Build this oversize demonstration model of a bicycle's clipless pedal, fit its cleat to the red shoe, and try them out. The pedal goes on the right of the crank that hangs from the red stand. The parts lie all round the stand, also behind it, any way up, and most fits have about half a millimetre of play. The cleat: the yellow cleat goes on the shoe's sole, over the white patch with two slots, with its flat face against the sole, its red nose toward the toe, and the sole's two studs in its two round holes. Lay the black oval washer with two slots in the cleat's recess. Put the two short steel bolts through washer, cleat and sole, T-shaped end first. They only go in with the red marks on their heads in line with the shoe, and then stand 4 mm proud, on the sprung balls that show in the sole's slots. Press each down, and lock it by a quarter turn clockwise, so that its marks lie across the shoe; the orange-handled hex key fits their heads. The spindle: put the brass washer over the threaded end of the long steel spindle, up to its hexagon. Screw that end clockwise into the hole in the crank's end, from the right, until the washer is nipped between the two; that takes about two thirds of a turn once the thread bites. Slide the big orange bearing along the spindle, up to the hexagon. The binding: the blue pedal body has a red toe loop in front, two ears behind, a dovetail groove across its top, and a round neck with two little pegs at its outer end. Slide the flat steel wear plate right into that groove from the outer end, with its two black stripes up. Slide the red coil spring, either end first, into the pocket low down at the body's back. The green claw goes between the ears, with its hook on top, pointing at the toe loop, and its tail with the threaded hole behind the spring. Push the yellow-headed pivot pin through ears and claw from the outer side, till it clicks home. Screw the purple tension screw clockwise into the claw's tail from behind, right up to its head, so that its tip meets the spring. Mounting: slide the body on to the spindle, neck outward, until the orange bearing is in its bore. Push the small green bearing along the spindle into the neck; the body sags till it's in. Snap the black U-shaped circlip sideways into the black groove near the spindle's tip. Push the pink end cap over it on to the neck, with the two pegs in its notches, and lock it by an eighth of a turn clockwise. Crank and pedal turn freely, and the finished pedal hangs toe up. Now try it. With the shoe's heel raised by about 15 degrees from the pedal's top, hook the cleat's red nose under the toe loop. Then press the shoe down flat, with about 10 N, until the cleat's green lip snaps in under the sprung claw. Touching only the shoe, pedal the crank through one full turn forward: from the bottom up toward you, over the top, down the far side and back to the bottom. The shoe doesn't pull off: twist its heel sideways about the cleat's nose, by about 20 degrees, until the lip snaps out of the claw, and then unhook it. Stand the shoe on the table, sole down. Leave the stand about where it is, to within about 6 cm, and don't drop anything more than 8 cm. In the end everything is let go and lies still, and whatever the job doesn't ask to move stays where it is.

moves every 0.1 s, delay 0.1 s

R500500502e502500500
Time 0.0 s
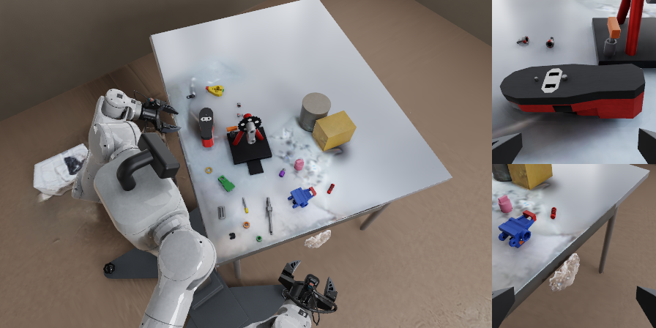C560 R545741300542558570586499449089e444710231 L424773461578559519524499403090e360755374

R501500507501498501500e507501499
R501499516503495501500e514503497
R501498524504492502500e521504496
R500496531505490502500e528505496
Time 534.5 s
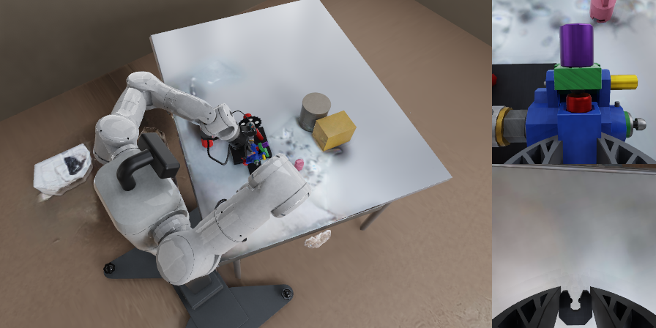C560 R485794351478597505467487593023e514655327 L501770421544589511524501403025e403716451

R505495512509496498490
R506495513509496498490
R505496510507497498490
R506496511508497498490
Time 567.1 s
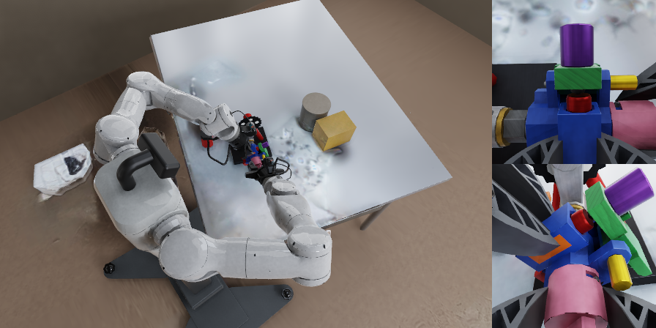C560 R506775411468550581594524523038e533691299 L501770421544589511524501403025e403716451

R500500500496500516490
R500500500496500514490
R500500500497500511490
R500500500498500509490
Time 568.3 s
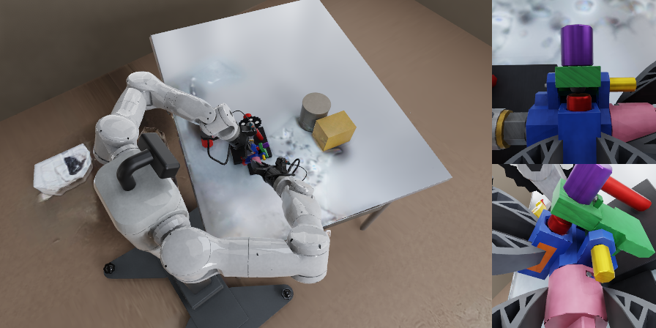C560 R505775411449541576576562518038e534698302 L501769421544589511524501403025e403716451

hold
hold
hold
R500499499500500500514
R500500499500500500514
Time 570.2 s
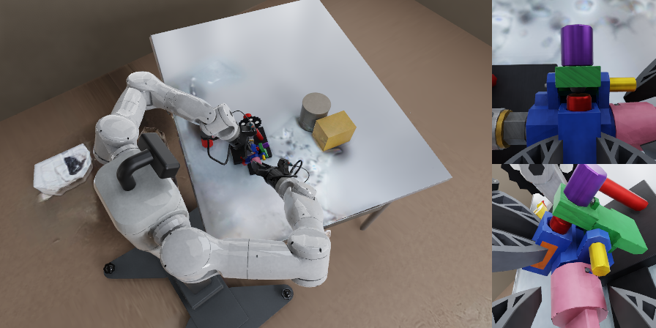C560 R507774408449540576576563518050e534697299 L501769421544589511524501403025e403716451

R504497493
R503497493
R503498494
R503498495
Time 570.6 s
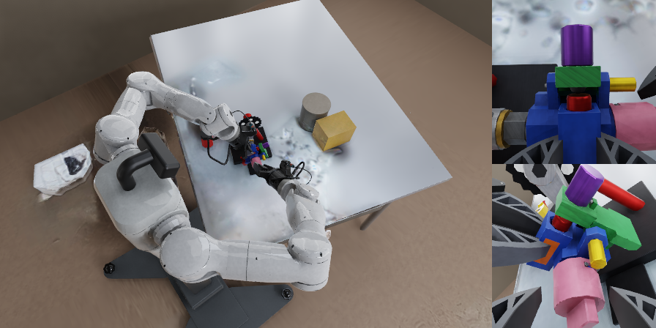C560 R509772406449540576576563518050e533696297 L501769421544589511524501403025e403716451

R502498495
R502498495
R502499496
R502499496
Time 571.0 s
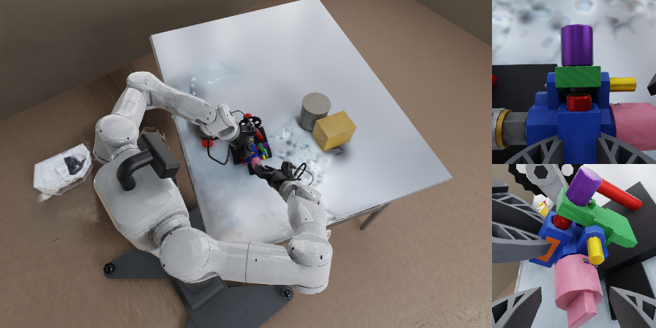C560 R510772404449540576576563518050e533695295 L501769421544589511524501403025e403716451

R502499496
R501499497
R500499498
R500499497
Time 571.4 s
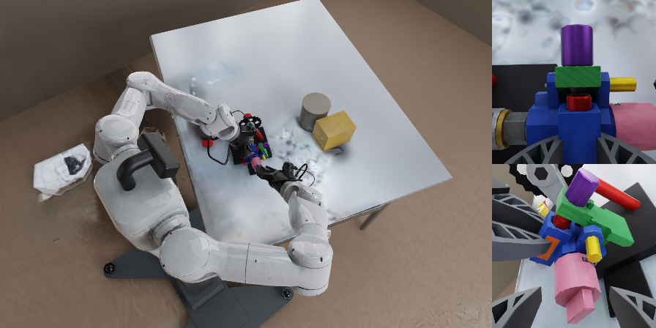C560 R510771403449540576576563518051e533695294 L501769421544589511524501403025e403716451

R501499497
R501499496
R502499496
R502499497
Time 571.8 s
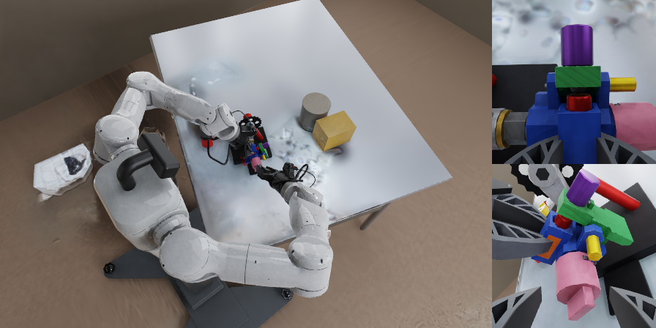C560 R511771402449540576576563518051e533694293 L501769421544589511524501403025e403716451

R502499497
R502499496
R501500497
hold
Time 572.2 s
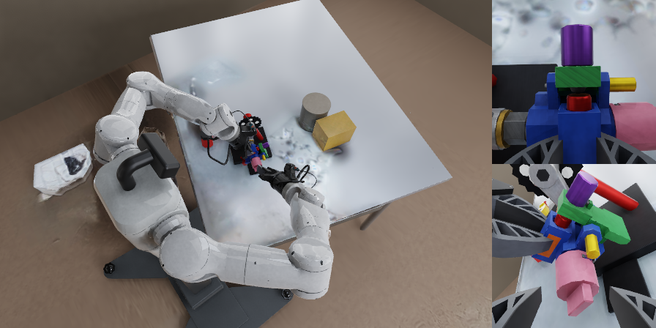C560 R512770401449540576576563518051e533694292 L501769421544589511524501403025e403716451

hold
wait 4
L500501500500500500540
L500501500500500500540
L500500499499500500538
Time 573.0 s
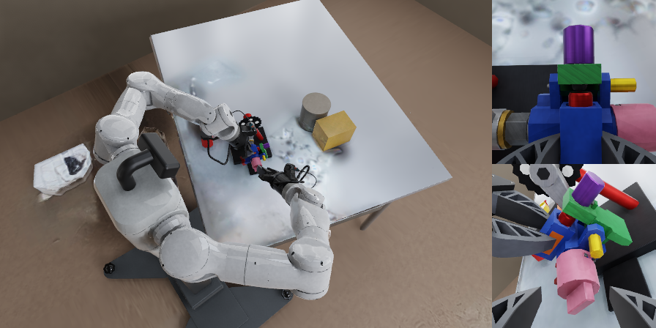C560 R512770401449540576576563518051e533694292 L501769421544589512524501403041e403716451

L500501499499500500517
hold
hold
hold
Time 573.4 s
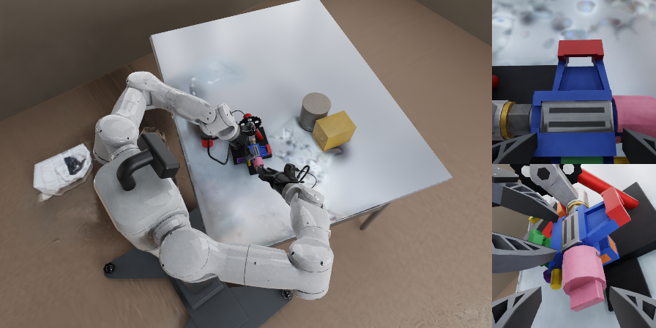C560 R512770401449540576576563518051e533694292 L501769421544589512524501403068e403716451

hold
hold
hold
L497493499
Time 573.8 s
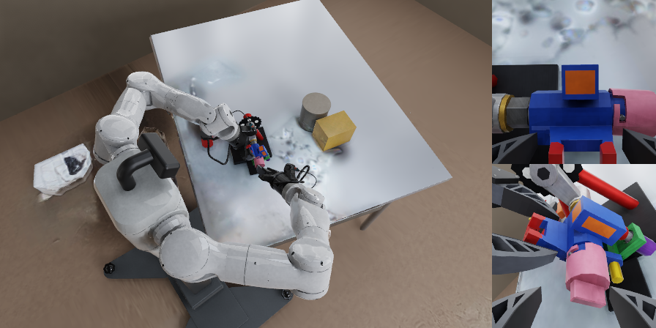C560 R512770401449540576576563518051e533694292 L501770421544589511524501403068e403716451

L493486498
L489473497
L485464496
L483456497
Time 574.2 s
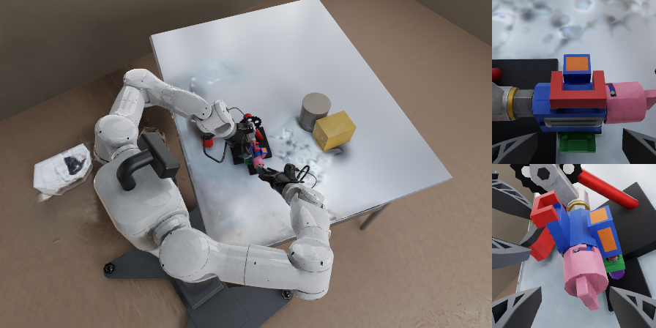C560 R512770401449540576576563518051e533694292 L497763419543590511524500403068e401713452

L482454497
L490471500
L499489502
hold
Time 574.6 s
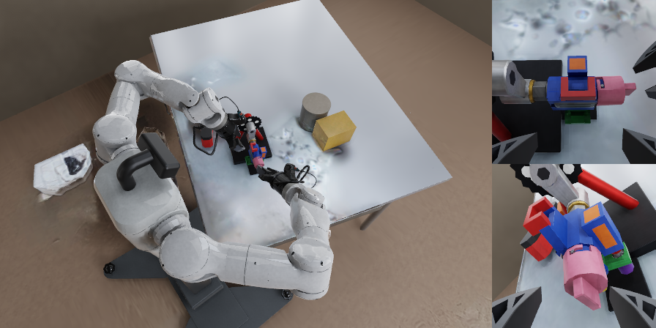C560 R512770401449540576576563518051e533694292 L492750418544589511524500403068e398706453

hold
hold
R501498496 L498496499
R502497492500500499500 L497492498
R496499492499500497500 L498493499498501498500
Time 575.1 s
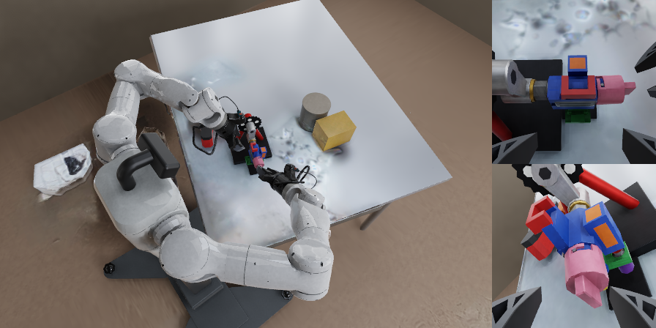C560 R512770400449541576576562518051e533694291 L491749418544589511524500403068e397706453

R489501494498499496500 L500495500496501497500
R486501494498499495500 L499498501496501498500
R487502494498499495500 L499498500497501498500
R486501497498499496500 L500500501497501498500
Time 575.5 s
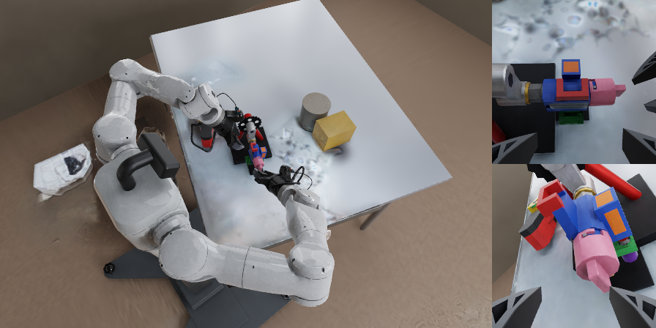C560 R508770397451546574580558517051e532691288 L491747418547588506522495403068e394705453

R486500500499500496500 L501502501497502498500
R485499501499500495500 L501504501496501498500
R485499501499499495500 L501504501496501498500
R485499501499499496500 L500504502497501499500
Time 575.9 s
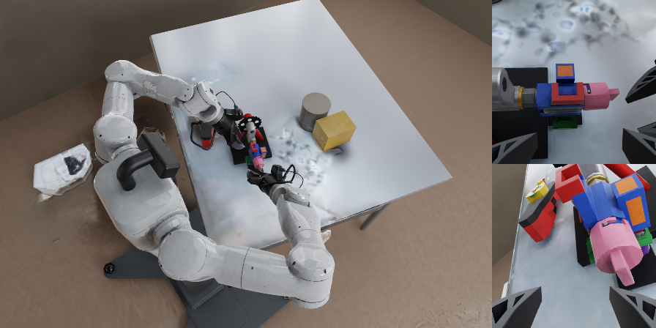C560 R502770397454551573584553516051e532690287 L492747417550586500519489402068e390706453

R485500501499499496500 L501503502497501499500
R484499501499499496500 L501503501496502498500
R488499501499499497500 L500503501497501498500
R489498503500499497520 L500501503498500499500
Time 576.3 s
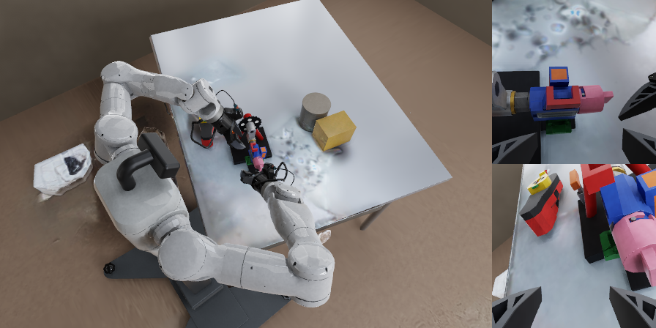C560 R497770397456554572586548516051e532688288 L493748418553585495516484403068e386706452

R488498506500500495520 L502498502498500498500
R485497507500499495511 L503497503498500497500
R485496507500499496500 L502498503498501497500
R486496507500499496500 L502498504498501498500
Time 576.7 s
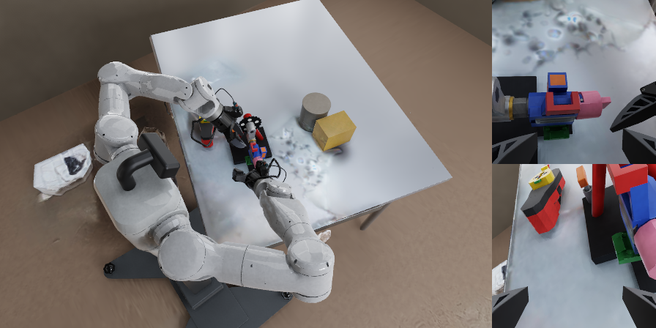C560 R492770399460557571589542516070e532687290 L494747418556582492515480403068e384706451

R486496507501499495500 L502498504497500498500
R486497508501499495500 L503497503497500497500
R488498506500499497500 L502499503
R489498507500499497500 L502497504500499498500
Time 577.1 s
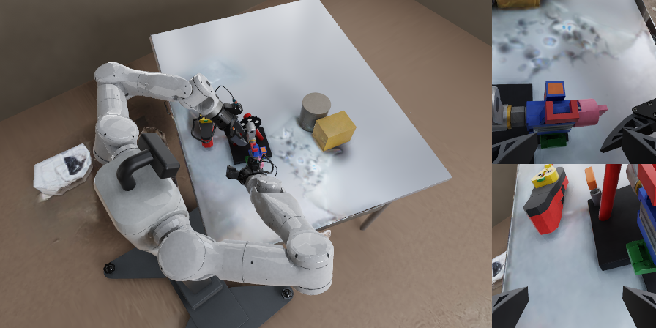C560 R487769401463560571592536517070e532685294 L495745419559580489513477404068e382706451

R489498509501500496500 L503493505e496493500
R487498510502500496500 L503491506501499497500e497492500
R487499510501500497500 L504489507501498497500
R487500509501499497500 L503490506501499497500
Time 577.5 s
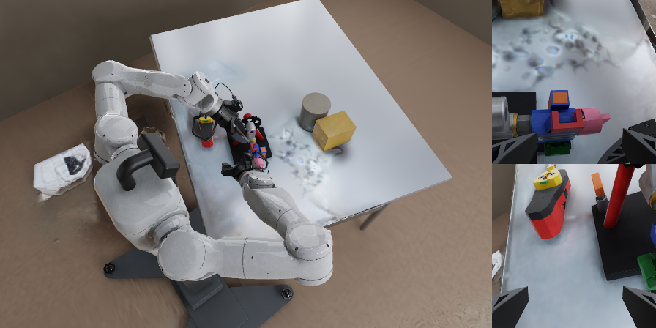C560 R484768404466561572593531518070e533685298 L496743421561578490513477404068e381704451

R487500510501499496500 L505489506501499497500
R486500510501500496500 L504490507501498497500
R486499509501500497500 L504491506500498497500
R487500508501499498500 L503492508501498498500
